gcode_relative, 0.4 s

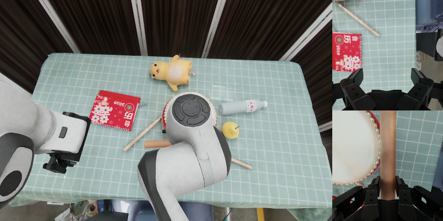R 392 -36 201, 2 0 -100, -99 -15 -2, 26. L 326 251 317, 0 1 -100, -100 3 0, 85. Camera 262 -3 827, 36 3 -93, 11 -99 1

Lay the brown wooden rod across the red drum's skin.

T1 G91 G1 X41.1 Y-16.6 Z10.5 A0.0 B0.0 C0.0 S0.0
